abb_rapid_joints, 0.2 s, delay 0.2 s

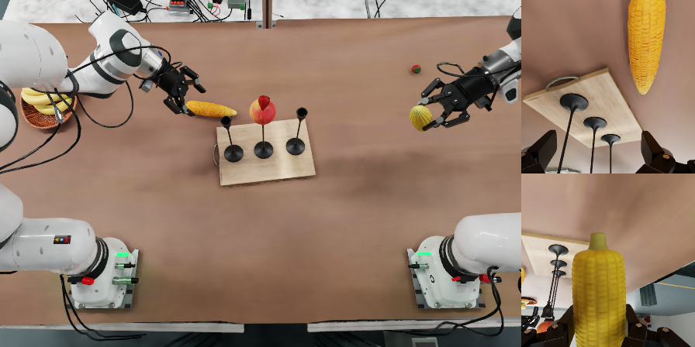R joints -5 -10 -7 -139 41 91 39, 345 -408 279, -33 74 -58, -91 -41 0, 53. L joints 1 14 -20 -125 -44 128 -61, 479 233 165, -18 -58 -80, 95 -30 0, 89. Camera -102 16 1030, 36 2 -93, 0 -100 -2
T_ROB_R: MoveAbsJ [-5.4,-9.7,-6.8,-139.3,41.5,90.5,39.3], vmax, fine, tool0;
T_ROB_R: g_MoveTo 52.7;
T_ROB_L: MoveAbsJ [1.1,13.6,-19.9,-124.7,-44.0,128.3,-60.5], vmax, fine, tool0;
T_ROB_L: g_MoveTo 89.4;

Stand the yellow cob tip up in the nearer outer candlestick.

T_ROB_R: MoveAbsJ [-2.4,-8.2,-4.5,-137.6,50.3,87.7,42.3], vmax, fine, tool0;
T_ROB_R: g_MoveTo 12.5;
T_ROB_L: MoveAbsJ [-1.3,14.2,-18.9,-123.0,-38.4,131.9,-67.7], vmax, fine, tool0;
T_ROB_L: g_MoveTo 89.1;
